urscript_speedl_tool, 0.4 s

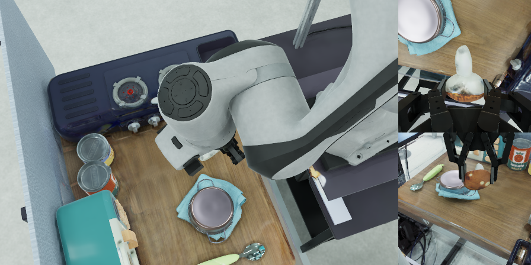R 48 725 309, 20 95 22, -60 -6 80, 51. Camera 847, 0 91 41, 100 0 0

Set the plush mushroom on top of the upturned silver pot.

speedl(in_tool([0.100, -0.109, 0.006, 0.01, 0.01, 0.00]), a=5)
rq_move(220)
